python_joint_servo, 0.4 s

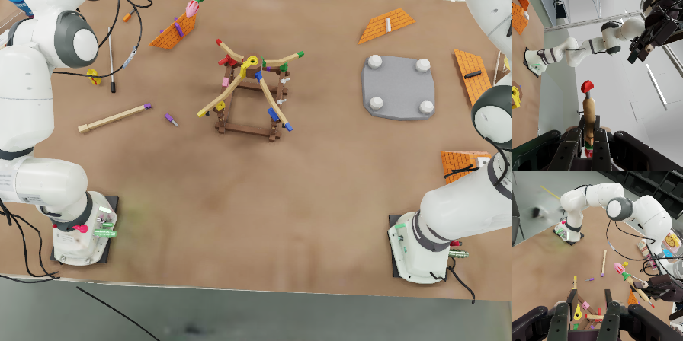R joints 9 8 29 -76 39 99 -96, 421 -14 606, -22 69 -69, 77 55 31, 39. L joints -2 55 -21 -50 -68 55 24, 515 155 466, -79 -61 7, -6 19 98, 13. Camera -262 -6 1205, 35 0 -94, 5 -100 2
right.servo_j([0.151, 0.143, 0.507, -1.325, 0.681, 1.736, -1.672])
right.gripper.move(0.039)
left.servo_j([-0.032, 0.953, -0.367, -0.868, -1.183, 0.965, 0.415])
left.gripper.move(0.013)

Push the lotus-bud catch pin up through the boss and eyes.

right.servo_j([0.277, 0.259, 0.507, -1.119, 0.457, 1.685, -1.095])
right.gripper.move(0.040)
left.servo_j([0.018, 0.738, -0.336, -1.341, -1.020, 0.958, 0.905])
left.gripper.move(0.000)
